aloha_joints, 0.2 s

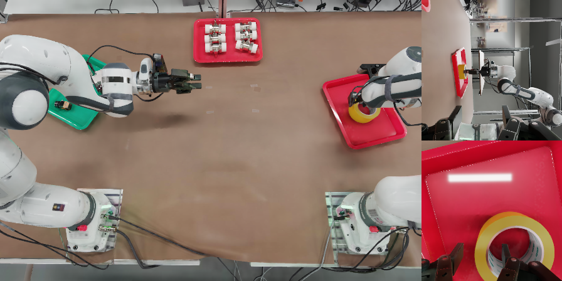R joints -15 6 7 -151 -6 159 -1, 437 -576 61, 2 -2 -100, -1 -100 2, 52. L joints -7 22 -14 -131 -107 103 67, 453 97 228, 1 -100 0, 0 0 100, 52. Camera -53 32 1047, 32 2 -95, 0 -100 -2
[-0.117, 0.390, -0.245, -2.280, -1.869, 1.806, 1.171, 0.62, -0.258, 0.109, 0.124, -2.627, -0.110, 2.777, -0.014, 0.62]

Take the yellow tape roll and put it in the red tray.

[-0.117, 0.390, -0.245, -2.280, -1.869, 1.806, 1.171, 0.62, -0.262, -0.045, 0.143, -2.637, -0.017, 2.621, -0.097, 0.63]
